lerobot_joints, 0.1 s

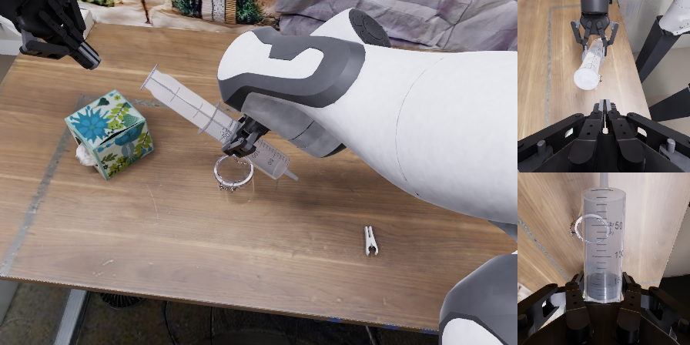R joints 8 7 20 -127 46 147 49, 519 78 226, 11 54 -84, -97 23 2, 46. L joints 0 6 21 -102 -33 87 78, 526 298 380, -10 -58 -81, -99 14 1, 1. Camera 14 -15 885, 55 6 -83, 11 -99 0
{"right_j1.pos": 7.7, "right_j2.pos": 7.0, "right_j3.pos": 20.1, "right_j4.pos": -126.9, "right_j5.pos": 46.0, "right_j6.pos": 147.2, "right_j7.pos": 49.0, "right_grip.pos": 54, "left_j1.pos": 0.1, "left_j2.pos": 5.6, "left_j3.pos": 21.2, "left_j4.pos": -101.7, "left_j5.pos": -32.9, "left_j6.pos": 86.7, "left_j7.pos": 78.3, "left_grip.pos": 1}

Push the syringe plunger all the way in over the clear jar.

{"right_j1.pos": 7.6, "right_j2.pos": 10.1, "right_j3.pos": 21.4, "right_j4.pos": -123.5, "right_j5.pos": 51.2, "right_j6.pos": 147.9, "right_j7.pos": 44.5, "right_grip.pos": 7, "left_j1.pos": 2.2, "left_j2.pos": 11.9, "left_j3.pos": 21.6, "left_j4.pos": -94.2, "left_j5.pos": -36.9, "left_j6.pos": 81.3, "left_j7.pos": 80.2, "left_grip.pos": 0}
